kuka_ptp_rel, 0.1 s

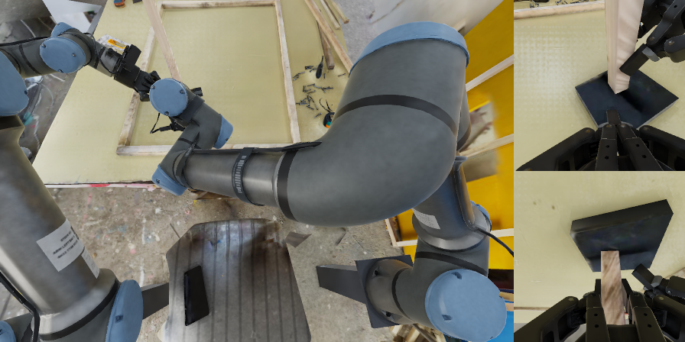R joints -31 -138 -83 -19 59 -140, 648 164 53, 67 11 -74, -18 98 -1, 25. L joints -78 -137 -79 -83 46 124, 678 223 11, -19 -76 -63, -98 20 5, 0. Camera 116 -9 648, 37 -8 -93, -9 -99 5

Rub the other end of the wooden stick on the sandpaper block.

R: PTP_REL {A1 0.19, A2 -0.22, A3 0.47, A4 -0.34, A5 -0.09, A6 0.18}
R: GRIP(0.0)
